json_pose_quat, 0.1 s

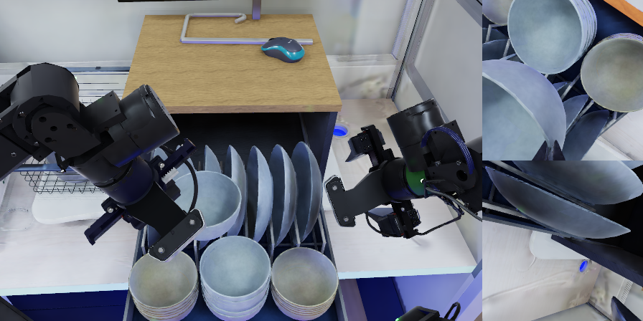R 197 -217 231, 59 24 -77, 71 30 64, 87. L 122 83 271, 21 -35 -91, -50 76 -41, 4. Camera -255 10 741, 71 -5 -70, -6 -100 1
{"right": {"position": [0.197, -0.217, 0.231], "rotation": [0.191, 0.520, 0.783, 0.281], "gripper": 0.087}, "left": {"position": [0.122, 0.083, 0.271], "rotation": [0.054, -0.278, 0.938, -0.201], "gripper": 0.004}}

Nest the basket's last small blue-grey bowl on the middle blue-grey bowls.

{"left": {"position": [0.090, 0.040, 0.245], "rotation": [0.064, -0.313, 0.928, -0.190], "gripper": 0.000}}
